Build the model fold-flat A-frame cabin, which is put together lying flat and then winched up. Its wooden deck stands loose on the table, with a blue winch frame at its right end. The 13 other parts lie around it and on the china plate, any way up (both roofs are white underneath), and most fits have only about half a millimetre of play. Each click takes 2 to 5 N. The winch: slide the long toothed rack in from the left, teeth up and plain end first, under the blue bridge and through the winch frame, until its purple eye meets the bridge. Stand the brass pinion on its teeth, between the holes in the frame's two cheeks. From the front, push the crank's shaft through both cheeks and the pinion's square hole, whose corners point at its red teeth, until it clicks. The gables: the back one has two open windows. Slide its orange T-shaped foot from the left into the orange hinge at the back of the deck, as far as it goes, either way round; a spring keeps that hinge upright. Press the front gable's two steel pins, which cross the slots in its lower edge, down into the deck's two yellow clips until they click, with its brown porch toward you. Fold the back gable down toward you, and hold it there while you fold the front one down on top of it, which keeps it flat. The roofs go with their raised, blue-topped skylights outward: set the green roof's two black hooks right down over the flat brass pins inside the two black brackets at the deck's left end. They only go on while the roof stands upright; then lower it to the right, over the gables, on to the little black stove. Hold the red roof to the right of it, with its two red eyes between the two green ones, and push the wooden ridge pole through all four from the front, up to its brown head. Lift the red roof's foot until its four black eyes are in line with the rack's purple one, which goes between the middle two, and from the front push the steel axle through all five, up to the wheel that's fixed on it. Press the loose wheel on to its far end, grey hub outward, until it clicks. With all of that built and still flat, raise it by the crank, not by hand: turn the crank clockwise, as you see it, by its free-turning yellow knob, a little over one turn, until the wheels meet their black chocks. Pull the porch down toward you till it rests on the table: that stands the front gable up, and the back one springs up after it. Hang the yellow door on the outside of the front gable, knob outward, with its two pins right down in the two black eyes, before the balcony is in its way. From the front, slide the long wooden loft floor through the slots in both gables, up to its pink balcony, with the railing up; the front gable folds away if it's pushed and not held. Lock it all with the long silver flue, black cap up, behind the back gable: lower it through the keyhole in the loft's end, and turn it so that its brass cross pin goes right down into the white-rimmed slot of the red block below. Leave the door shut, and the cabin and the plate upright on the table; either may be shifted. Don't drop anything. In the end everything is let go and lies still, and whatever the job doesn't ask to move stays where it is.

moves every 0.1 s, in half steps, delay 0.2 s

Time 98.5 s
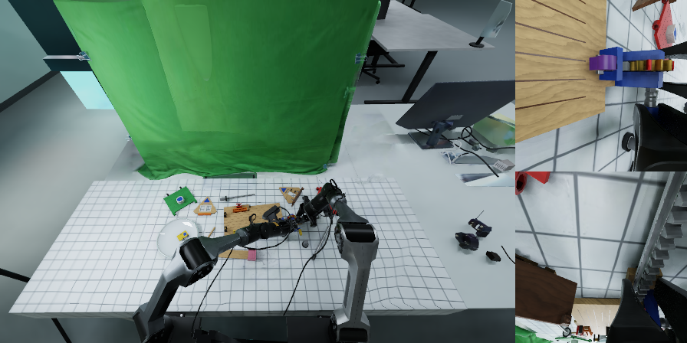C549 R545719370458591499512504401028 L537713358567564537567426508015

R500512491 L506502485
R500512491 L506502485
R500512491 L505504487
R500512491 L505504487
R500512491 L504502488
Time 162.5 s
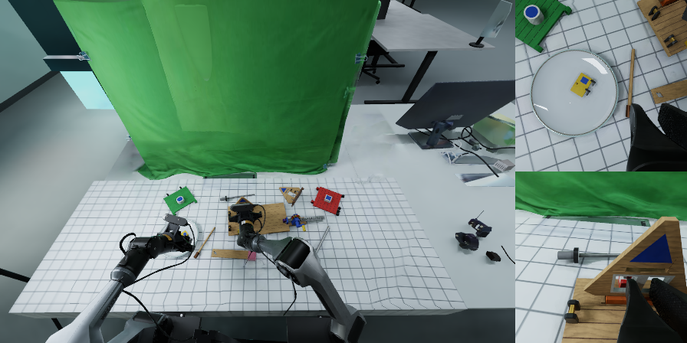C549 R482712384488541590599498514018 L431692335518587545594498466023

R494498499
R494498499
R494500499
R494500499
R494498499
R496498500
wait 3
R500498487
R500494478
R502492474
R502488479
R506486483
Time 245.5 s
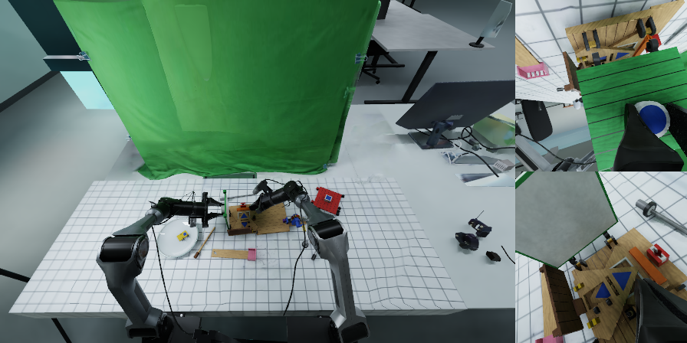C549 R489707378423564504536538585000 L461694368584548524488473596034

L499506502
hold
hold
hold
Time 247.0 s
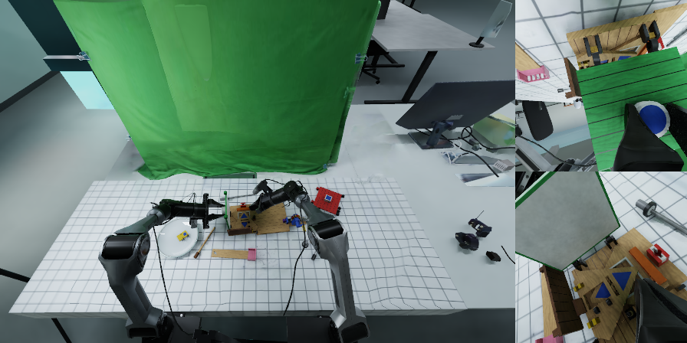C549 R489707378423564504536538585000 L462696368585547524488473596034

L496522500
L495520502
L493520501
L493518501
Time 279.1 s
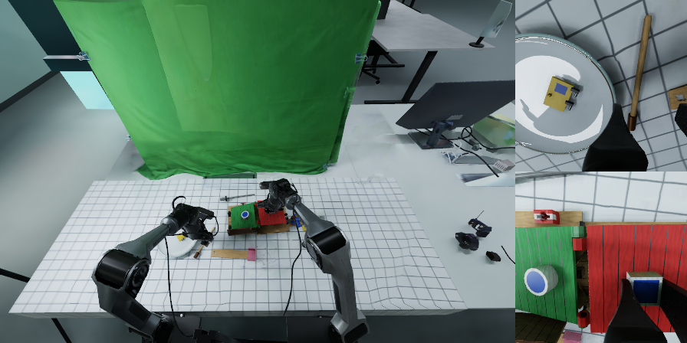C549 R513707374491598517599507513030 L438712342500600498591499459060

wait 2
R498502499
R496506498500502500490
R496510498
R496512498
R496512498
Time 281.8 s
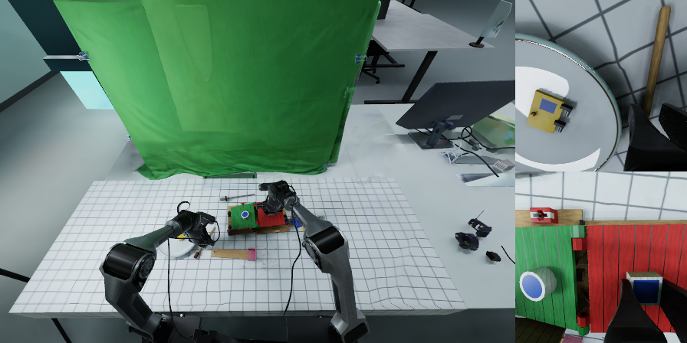C549 R512709374491598517599507513030 L438722342501600500591499458025

L499510497
L498508499
L498506499
hold
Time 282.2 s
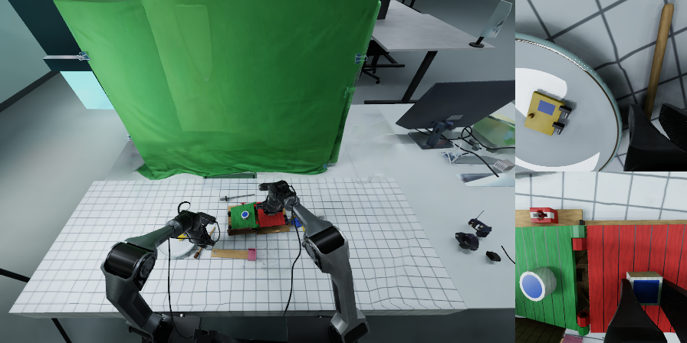C549 R512709374491598517599507513030 L438723342500600499591499458025

hold
hold
hold
L500500500499500502475
L500500500499500502475
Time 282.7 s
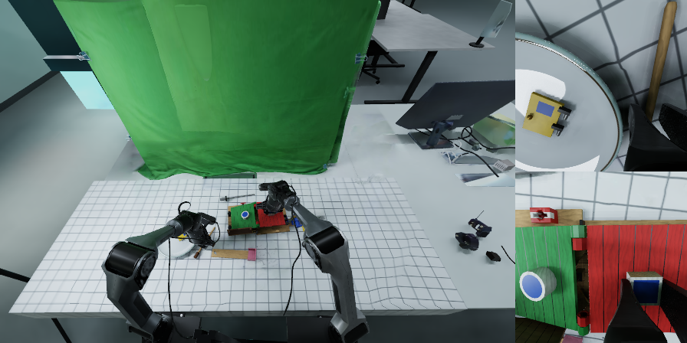C549 R512709374491598517599507513030 L438724342500600499591499458025

L500498500500500500490
L500498500498500499494
L501498498498500499494
L503498499500500500494
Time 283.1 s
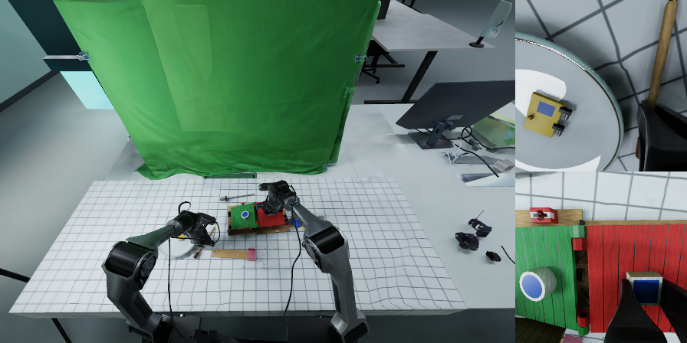C549 R512709374491598517599507513030 L438724342500600499591500458007

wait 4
L500476500
L500454500
L503452495501488498494
L507458490501480498494
L507476486501466498494
L510488485499458497494
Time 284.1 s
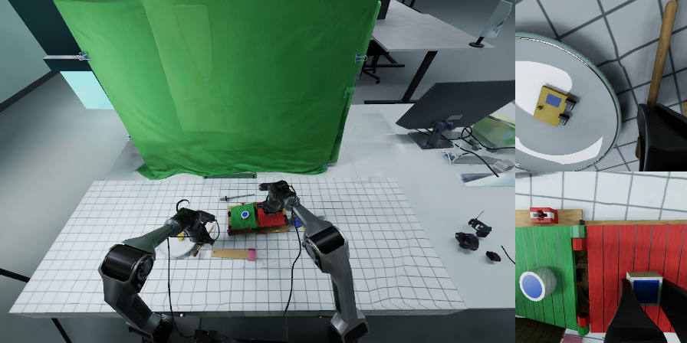C549 R512709374491598517599507513030 L438719342500600499592500460007

L512494481499454497494
L512500477499454497494
L511500474499452497494
L512500477499452497494
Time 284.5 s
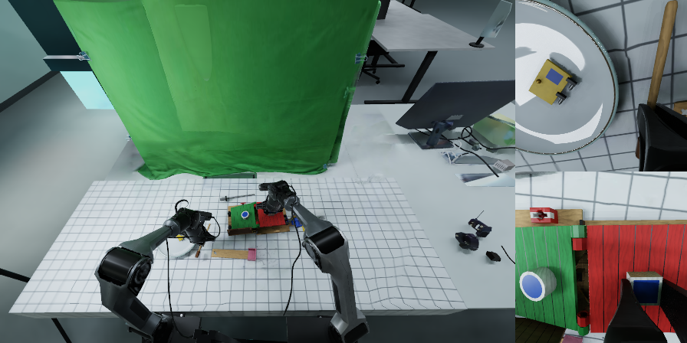C549 R512709374491598517599507513030 L438718341500600499598500482007

L511500479499454497494
L512502481501454498494
L510510485501466498494
L510514489504478497494
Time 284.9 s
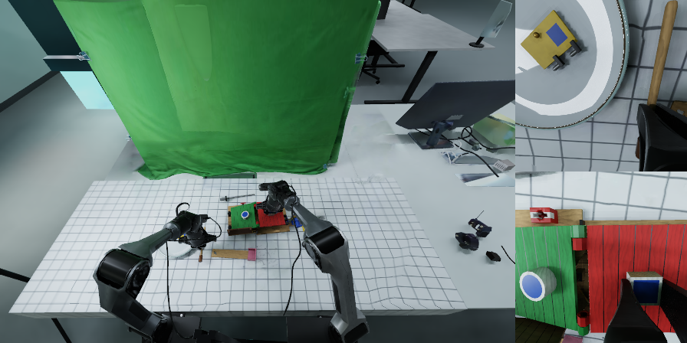C549 R512709374491598517599507513030 L439718337500600497600500508007

L507512495504488497494
L508514497502494496494
L508516497
L506518497
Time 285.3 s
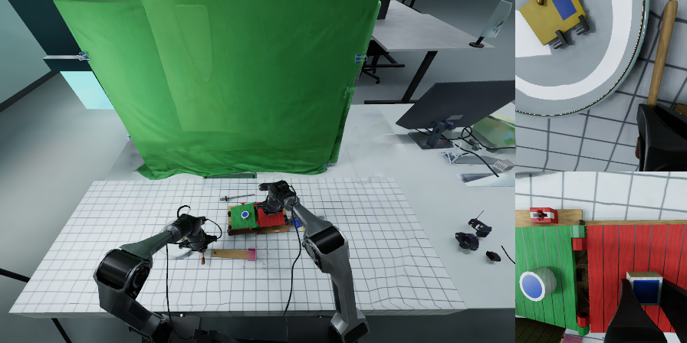C549 R512709374491598517599507513030 L439720336500600498598500521007

L505520496
L505516496
L505510496
L505506496
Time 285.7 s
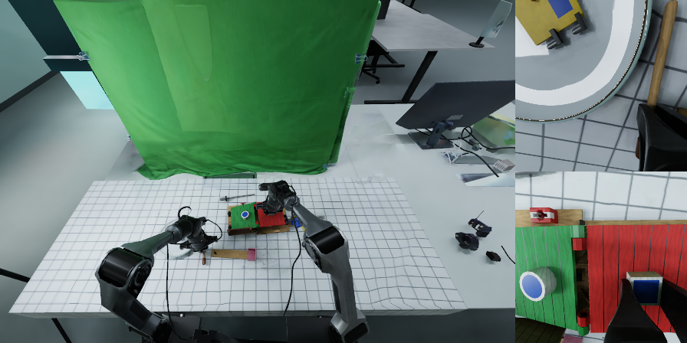C549 R512709374491598517599507513030 L440722336501600498598499521007

L505504496
L505504496
L505504496
L503504495
L502504496
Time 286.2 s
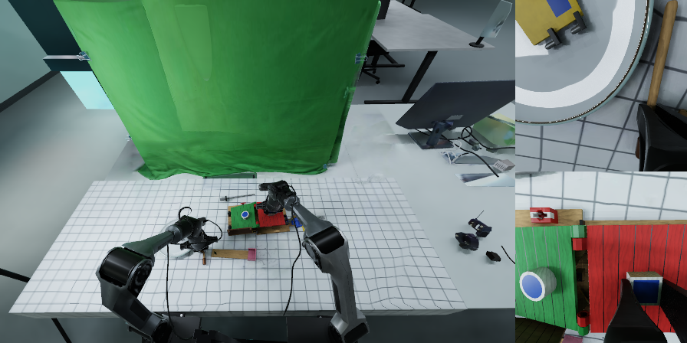C549 R512709374491598517599507513030 L440723336501600498598499522007

hold
hold
hold
hold
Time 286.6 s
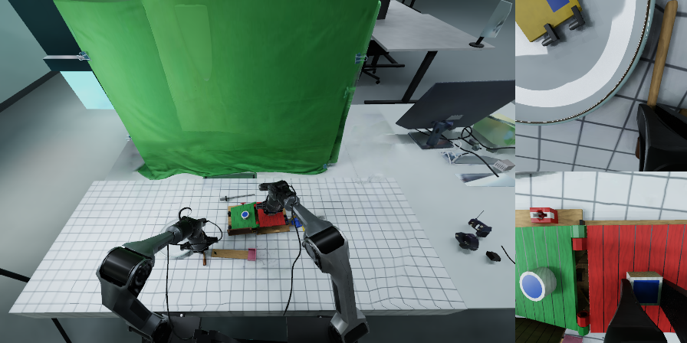C549 R512709374491598517599507513030 L440723336502600498598499522007

L500500500499500502515
L500500500499500502515
L500500500500500500511
hold
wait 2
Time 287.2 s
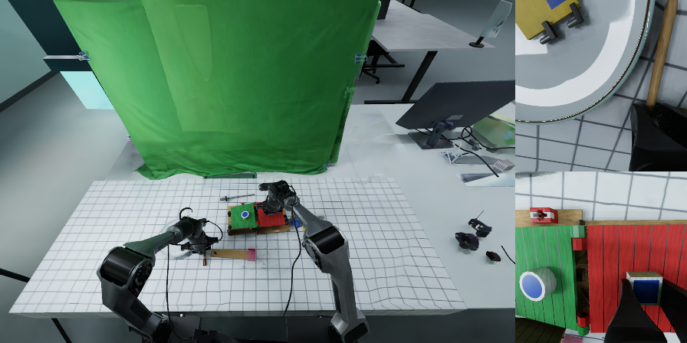C549 R512709374491598517599507513030 L441724335501600498598499522021

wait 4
L499482502
L497466501
L498454504
L497448501
L497462501
L496476498
L498488499
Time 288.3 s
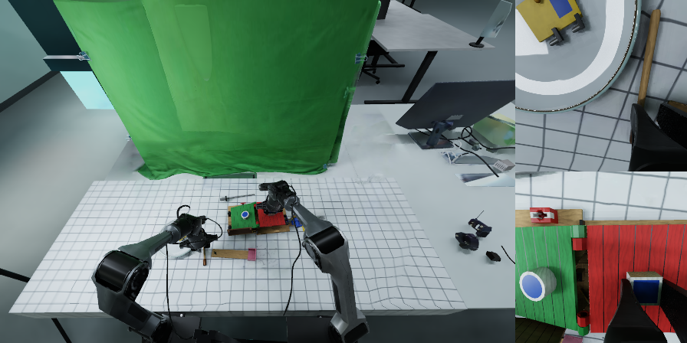C549 R512709374491598517599507513030 L441718336502600498598499522021

L497490501
L497490501
L497490501
L499492502
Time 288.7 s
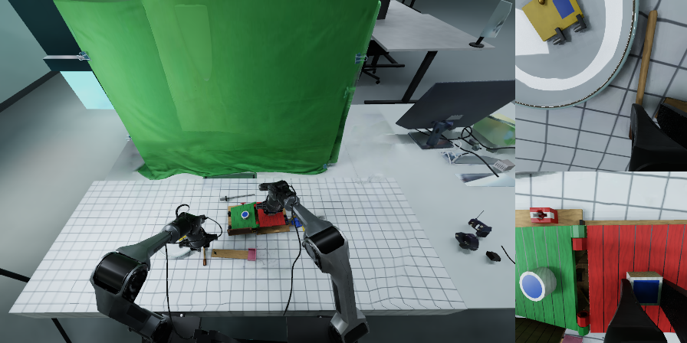C549 R512709374491598517599507513030 L441717336502600498598499522021

L499496502
hold
hold
hold
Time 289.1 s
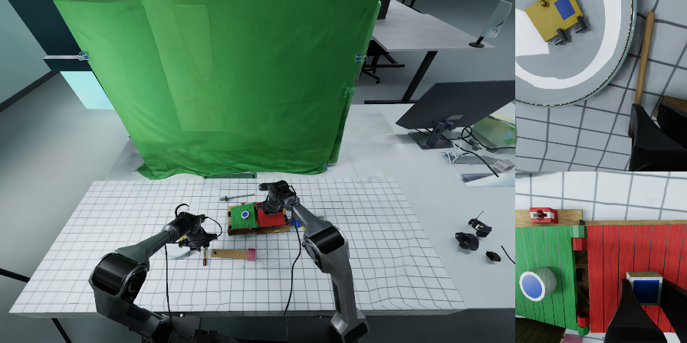C549 R512709374491598517599507513030 L441716336502600498598499522021

L500498491502516505539
L500498482502532510539
L499500477502544514524
L499502472499548515505
L499502472499548515500
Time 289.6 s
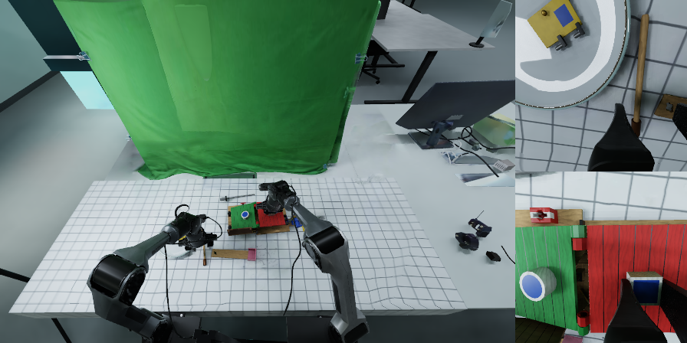C549 R512709374491598517599507513030 L441715335499600500599501513057

L499502472499548515500
L499502472499550515500
L498502474499550515500
L497502476499548515500
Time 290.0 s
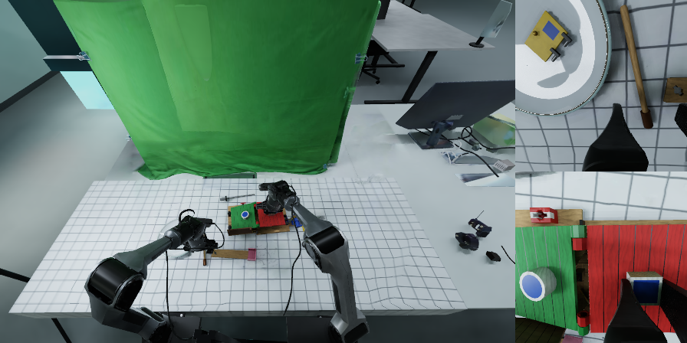C549 R512709374491598517599507513030 L440714332492600502599508487059

L497502476499548515500
L496502478497548514500
L496504478497548514500
L496504478497548514500
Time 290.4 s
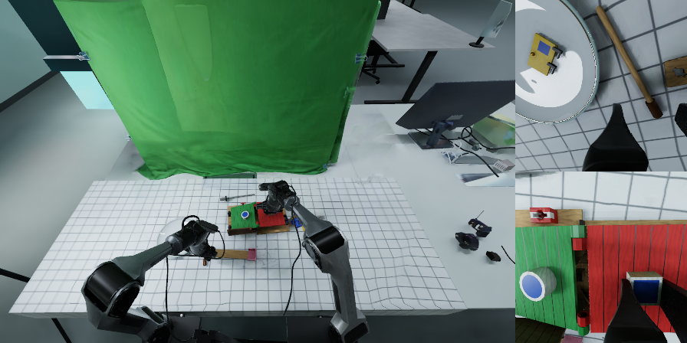C549 R512709374491598517599507513030 L440714329486599505591515462059

L497502480499548515500
L498502481499548515500
L498502483499548515500
L498502483499550515500
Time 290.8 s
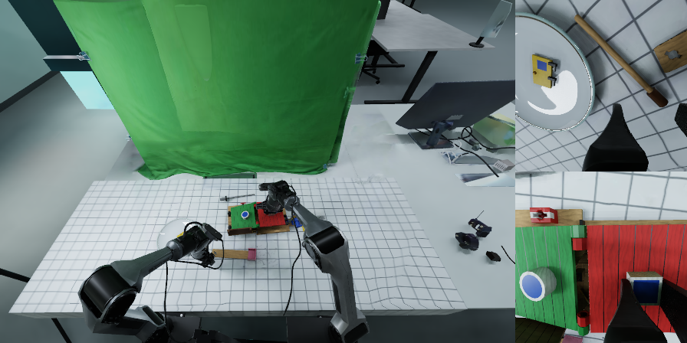C549 R512709374491598517599507513030 L440714326481598509577521439059

L497502485499550515500
L498502486499548515500
L500502487499548515500
L499504488499548515500
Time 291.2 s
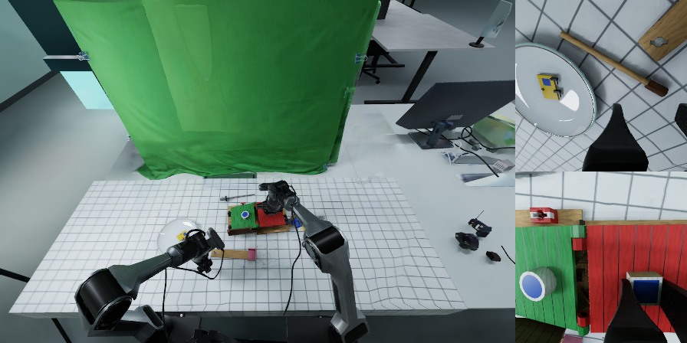C549 R512709374491598517599507513030 L439713324476596514556526421059

L499504488499548515500
L501504489499548515500
L503504490499550515500
L503504490501550516500
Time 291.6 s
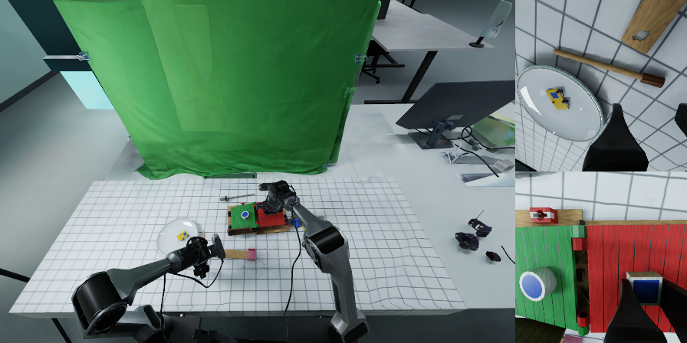C549 R512709374491598517599507513030 L439713323473594520532529410059

L504504493501550516500
L504504493499548515500
L505504494499548515500
L505504494499550515500
